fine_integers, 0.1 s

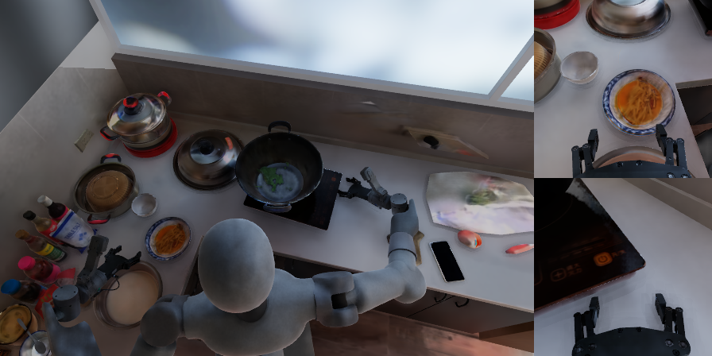R 519 -433 18, 68 60 -42, 66 -75 0, 70. L 258 418 187, 74 -32 -60, -39 -92 0, 70. Camera -155 -46 1235, 53 -4 -85, -11 -99 -3
51941,-43268,1768,-22089,-8336,-14177,7012,25839,41780,18657,26010,-5275,13083,7040

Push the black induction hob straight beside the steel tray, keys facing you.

52150,-42292,3479,-21628,-8310,-14593,7040,25839,41780,18657,26010,-5275,13083,7040
